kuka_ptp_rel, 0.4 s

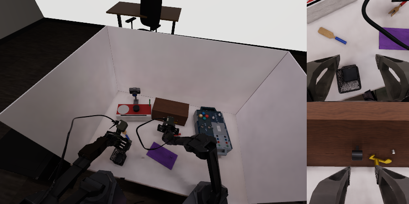R joints 41 34 26 71 -45 -35, 461 -77 90, 85 -12 -51, -13 -99 1, 37. L joints -17 -36 58 -10 38 12, 243 198 217, 43 -23 -87, -39 -92 5, 69. Camera -66 26 987, 63 3 -78, 9 -100 3

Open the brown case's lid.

R: PTP_REL {A1 -0.96, A2 2.36, A3 -3.89, A4 1.75, A5 0.87, A6 -3.04}
R: GRIP(37.7)
